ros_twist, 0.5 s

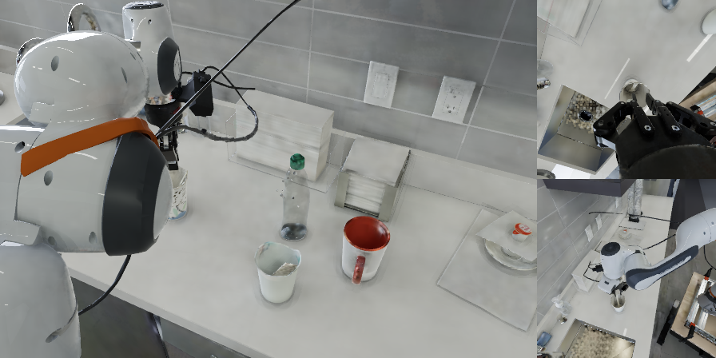R 513 421 336, 0 -1 -100, -65 -76 1, 28. Camera 91 -242 950, 56 50 -66, 67 -74 0

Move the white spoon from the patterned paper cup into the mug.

twist: {linear: {x: 0.003, y: 0.001, z: -0.073}, angular: {x: 0.00, y: 0.00, z: 0.00}}
gripper: {position: 0.028}
